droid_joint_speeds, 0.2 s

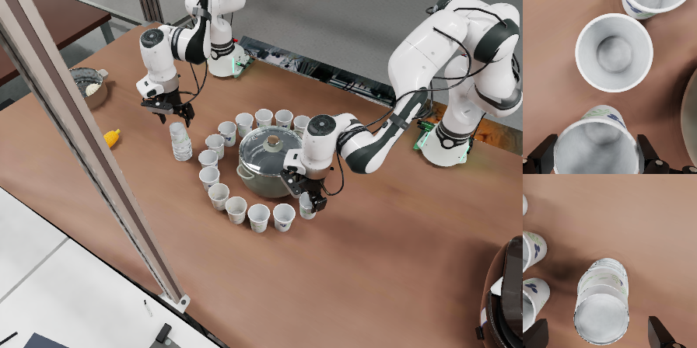R joints 53 10 -35 -123 8 130 -6, 519 -345 168, -2 -1 -100, 35 -94 0, 89. L joints -32 23 0 -113 1 137 -2, 529 210 108, 1 0 -100, -49 -87 0, 72. Camera 1142 422 1090, -51 -33 -80, -53 85 -1

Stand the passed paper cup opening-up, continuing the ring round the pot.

[0.00, 0.08, 0.00, -0.02, 0.08, 0.09, -0.05, 0.00, 0.00, 0.07, 0.00, 0.00, 0.00, 0.07, 0.00, 0.64]
